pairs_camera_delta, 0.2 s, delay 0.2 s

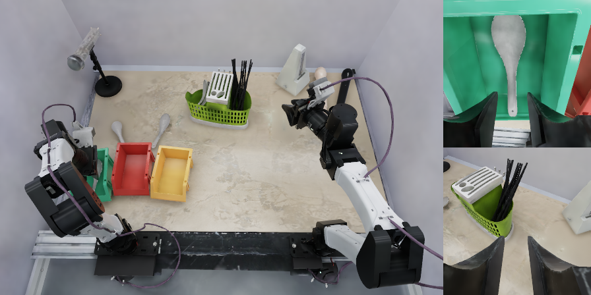R 206 -131 858, -50 -71 49, 87 -44 24, 30. L -446 95 971, -5 25 97, 99 -8 7, 34. Camera 975, 0 -47 -88

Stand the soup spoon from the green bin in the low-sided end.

R: position x=+0 y=+0 z=+0 rotation rx=+0.2 ry=+0.1 rz=+0.0 grip=+1 | L: position x=+0 y=+17 z=+14 rotation rx=-2.1 ry=-0.7 rz=-1.4 grip=-1
